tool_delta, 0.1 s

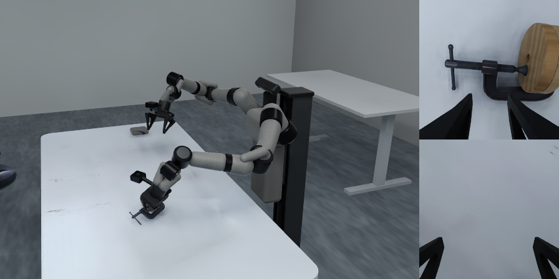R -244 631 1863, -28 85 -45, -85 0 53, 89. L -217 762 1376, -37 84 38, 50 -16 85, 36. Base. Camera 823, 0 34 94, 100 0 0

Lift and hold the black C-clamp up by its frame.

R500500500500500500500 L502499506500498500501 B500500500
